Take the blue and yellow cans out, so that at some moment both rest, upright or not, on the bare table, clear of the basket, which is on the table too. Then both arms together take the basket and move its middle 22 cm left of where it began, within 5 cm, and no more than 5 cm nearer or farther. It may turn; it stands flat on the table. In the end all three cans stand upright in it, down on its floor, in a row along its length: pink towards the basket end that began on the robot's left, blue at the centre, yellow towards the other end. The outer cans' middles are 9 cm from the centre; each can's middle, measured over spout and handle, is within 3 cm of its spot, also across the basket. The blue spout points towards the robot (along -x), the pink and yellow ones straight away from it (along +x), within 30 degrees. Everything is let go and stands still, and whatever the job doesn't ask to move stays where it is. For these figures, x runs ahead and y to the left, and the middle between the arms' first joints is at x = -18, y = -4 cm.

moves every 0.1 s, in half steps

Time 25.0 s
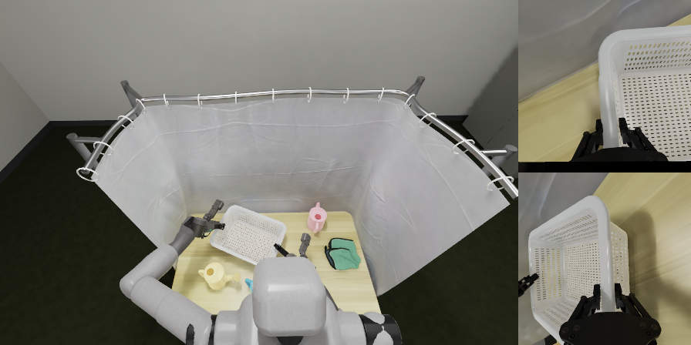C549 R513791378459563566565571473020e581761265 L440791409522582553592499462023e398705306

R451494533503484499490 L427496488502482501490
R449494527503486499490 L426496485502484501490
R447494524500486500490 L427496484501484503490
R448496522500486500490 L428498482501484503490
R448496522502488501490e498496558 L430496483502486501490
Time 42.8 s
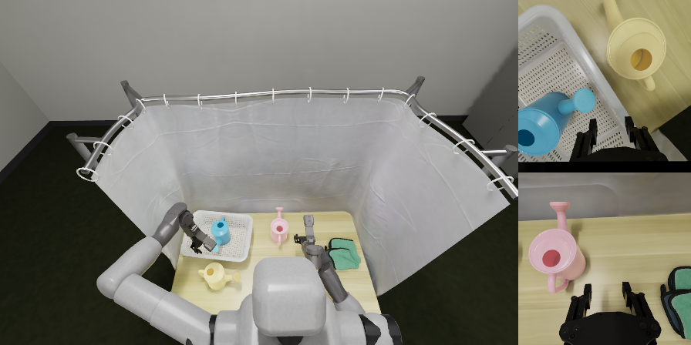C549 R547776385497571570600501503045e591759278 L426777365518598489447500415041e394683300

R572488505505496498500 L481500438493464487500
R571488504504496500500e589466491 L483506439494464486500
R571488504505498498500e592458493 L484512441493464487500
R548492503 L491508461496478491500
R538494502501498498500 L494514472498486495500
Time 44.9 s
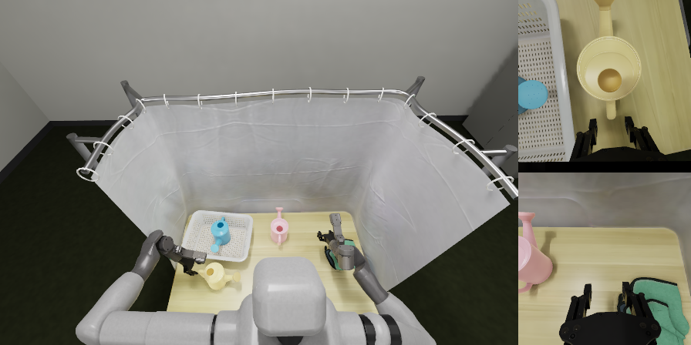C549 R573772387493567574600501509045e624740273 L421787346537593495486501401041e388692277

L513550493500502500500
L513554493
L511544492497504501487
L508532493497504501487
L504516497499502502463e502510505
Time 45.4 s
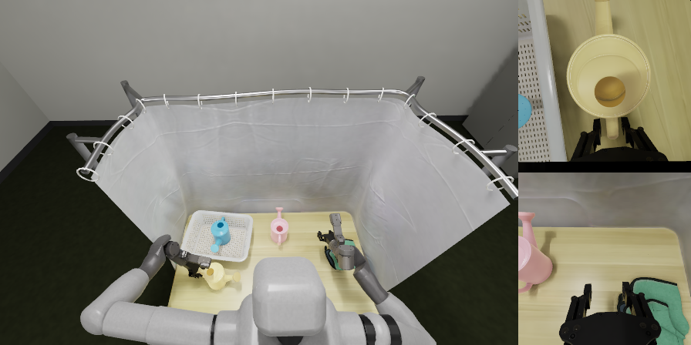C549 R573772387493567574600501509045e624740273 L424797345537593494484500401024e388691282

L499506497500500500470e500512496
L498502499500498500482
L498500499500500500486
L500474500500496500486
L502448501500494500486
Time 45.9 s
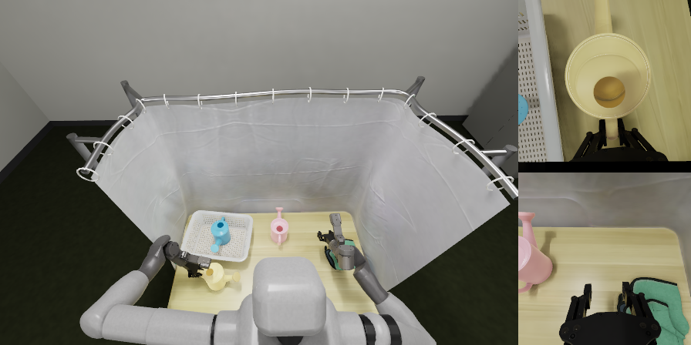C549 R573772387493567574600501509045e624740273 L424795344537593494486499401015e388692279

L505412507503488499490
L506390510503486499490
L510380515504482497490
L512380516505480498490
L519402519504472500490
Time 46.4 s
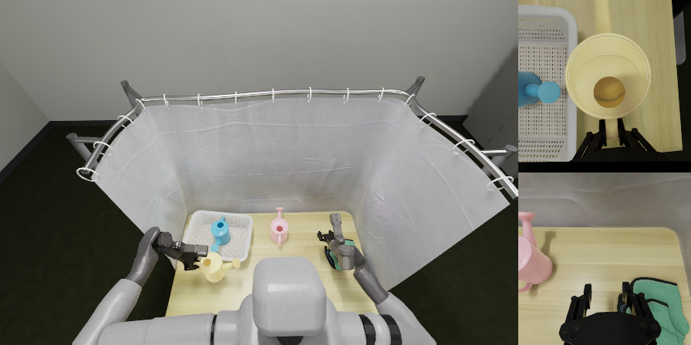C549 R573772387493567574600501509045e624740273 L426769345537593500503499400015e388694268

L527422526504466500490
L534456525503464499490
L534480525503462499490e499488502
L535494523500462500490e499486506
L534500521499464502490
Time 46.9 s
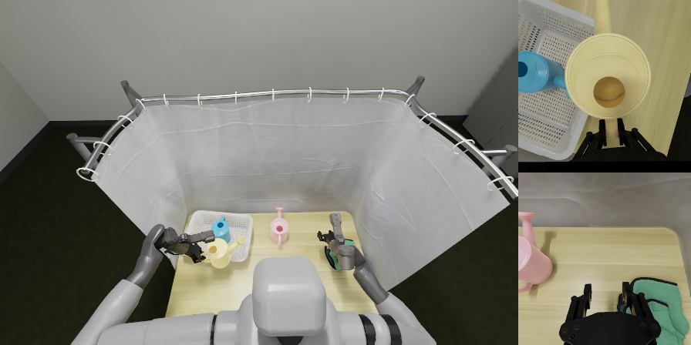C549 R573772387493567574600501509045e624740273 L434761352535593514537500407015e388694267

L536500522500464500490
L536498522500464500490
L534498521500464500490
L536498522502464501490
L533500522501464503490
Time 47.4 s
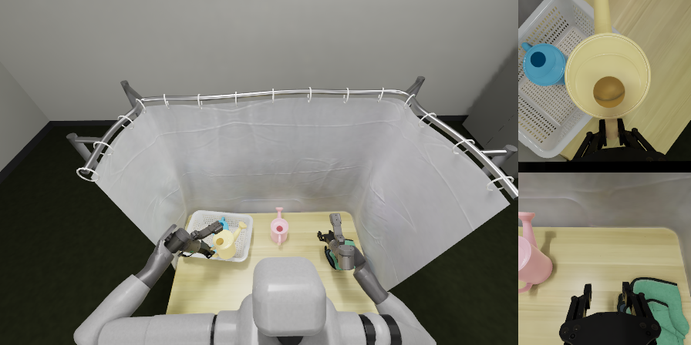C549 R573772387493567574600501509045e624740273 L442761358528593525568500426015e388692272

L533500522499466502490
L533498522501466503490
L532498524501464503490
L535500523501462503490
L536498526502460501490
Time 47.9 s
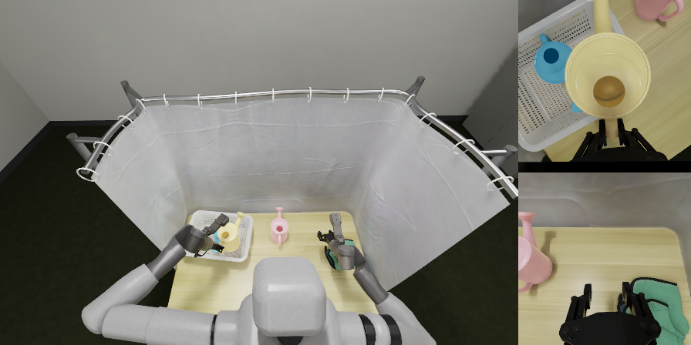C549 R573772387493567574600501509045e624740273 L451761364518593533588500453015e388690283

L537500524500458500490
L533502522499462502490
L521500516501480503490
L516506513502486501490
L514512512500482500490e509508530
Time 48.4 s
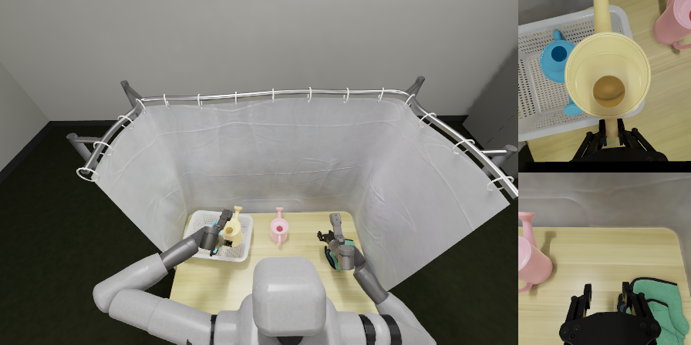C549 R573772387493567574600501509045e624740273 L457762368509593536597500476015e391688294

L515516510500484500490e510508532
L515510510500488500490
L508510506500490500490
L506510506500492500490
L504512505500494500490
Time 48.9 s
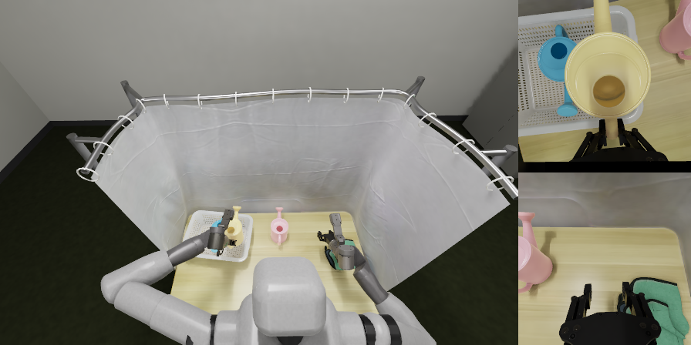C549 R573772387493567574600501509045e624740273 L459765369505593537599500486015e393689300

L506512506500494500490
L503512506500494500490
L503508504
hold
hold
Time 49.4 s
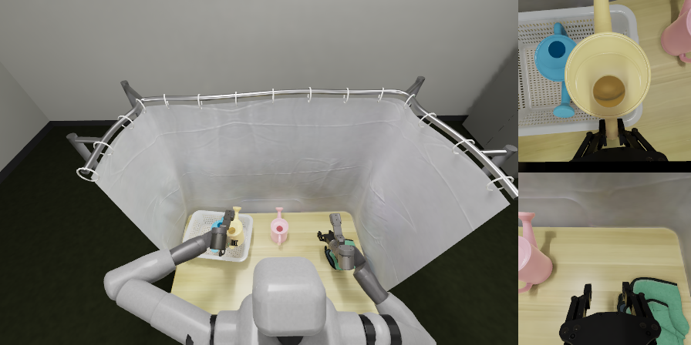C549 R573772387493567574600501509045e624740273 L460767370505593537599500489015e394689302

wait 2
L496520503
L495540502
L496558495
L497562496
L497564496
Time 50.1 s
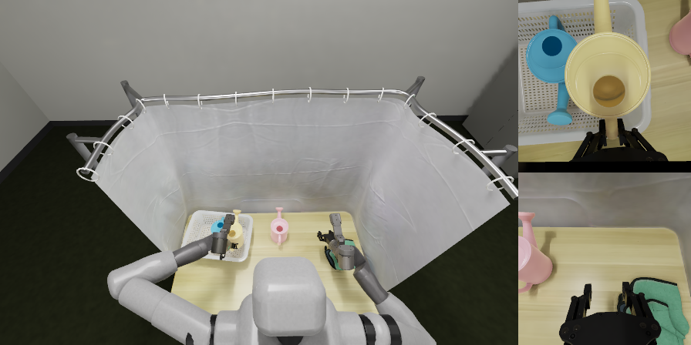C549 R573772387493567574600501509045e624740273 L459778371504592538599500489015e395692303

L496564495
L496566495
L496566495e507532508
L495558497e505532507
L497552496
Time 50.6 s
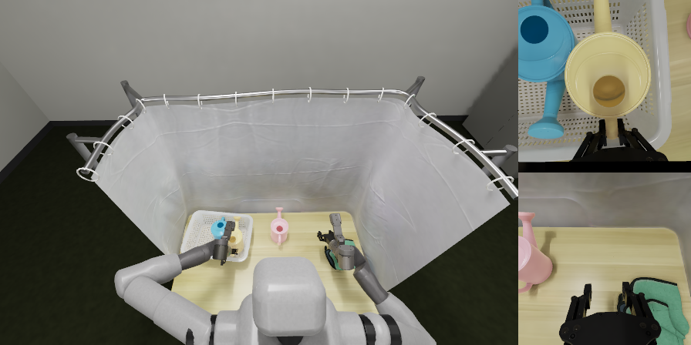C549 R573772387493567574600501509045e624740273 L458793371504593537599500489015e396698305

L498532499
L499518497
L502506501500498500528
L503502499500500500528
L501500498500500500523
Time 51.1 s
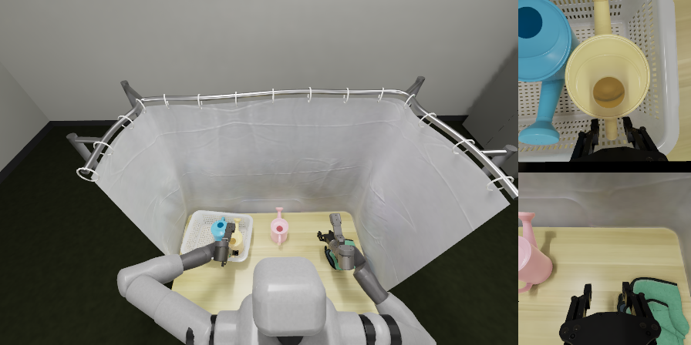C549 R573772387493567574600501509045e624740273 L458796371504593537599500489038e396699306

L501500498500500500506
L500474496
L502448492
L521432502
L540432506504500500500
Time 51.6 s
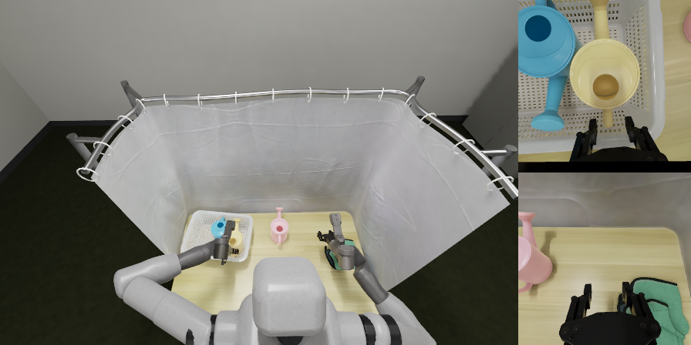C549 R573772387493567574600501509045e624740273 L458789369503593536600500490041e395697305

L557452512505500498500
L566474517505500498500e526516541
L568490518e533522549
L568498516504500497500
L566500517505498498500
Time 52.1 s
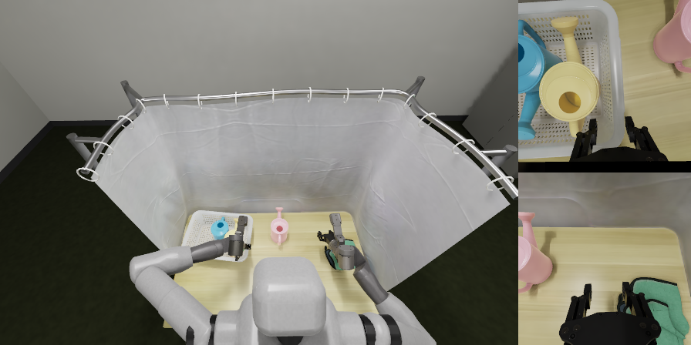C549 R573772387493567574600501509045e624740273 L475782373503591541600500491041e403699316

L566500517
L567500515503500499500
L565498519504498500500
L566500517
L568500518503500499500
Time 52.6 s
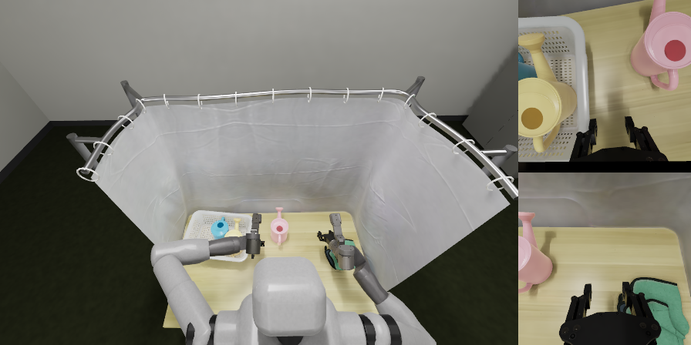C549 R573772387493567574600501509045e624740273 L491782378502590543600501493041e416703328

L568500518505498498500
L566500517
L566500517503500499500
L563500518503498499500
L540500510
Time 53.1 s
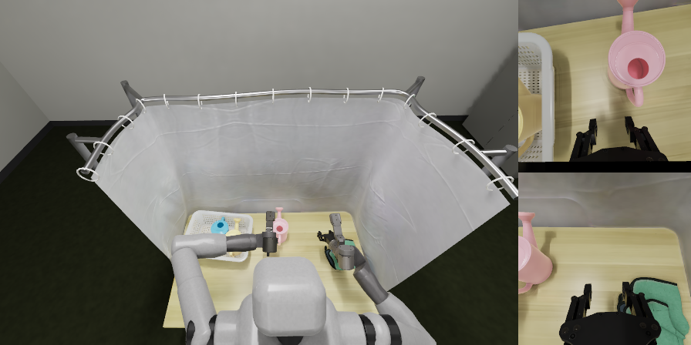C549 R573772387493567574600501509045e624740273 L507782382502589546600500494041e429706336

L534502509
L533504511503498499500
L536506508
L526506507
L520506506
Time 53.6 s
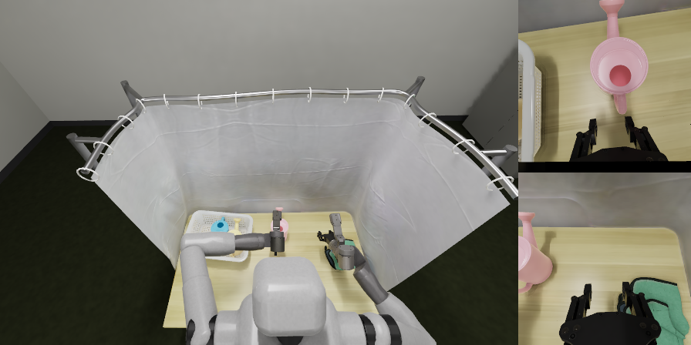C549 R573772387493567574600501509045e624740273 L514784384502588547600500495041e436707339

L516504504
L514504503502500501500e519492508
L513504505e517492507
L513504505
L513504505
